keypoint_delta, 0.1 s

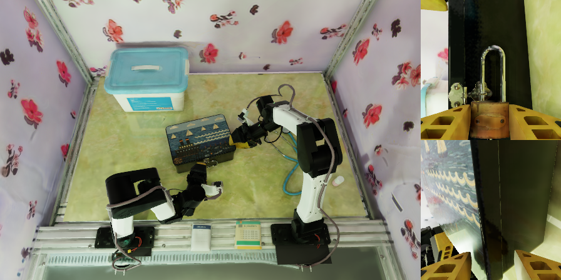R 92 881 480, -77 61 -19, 59 80 14, 34. L -28 905 391, 29 26 92, 3 96 -28, 29. Camera 960, 0 87 49, 100 0 0

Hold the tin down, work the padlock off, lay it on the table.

R500517494514519491515507487 L499499497495460514493516497
